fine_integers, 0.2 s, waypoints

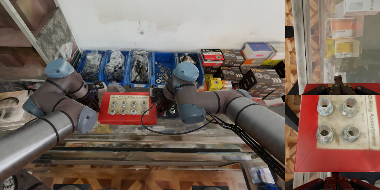R 396 -85 104, 0 20 -98, 100 -1 0, 0. L 397 219 106, 0 -20 -98, 100 0 0, 0. Camera 77 1 759, 54 0 -84, 1 -100 1
39561,-8458,10438,-21257,-21082,-2103,0,39690,21851,10629,21190,21196,-2160,0

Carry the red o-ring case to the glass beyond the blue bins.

39385,-10671,10537,-21176,-21047,-2199,33,39814,19064,10728,21194,21050,-2178,0
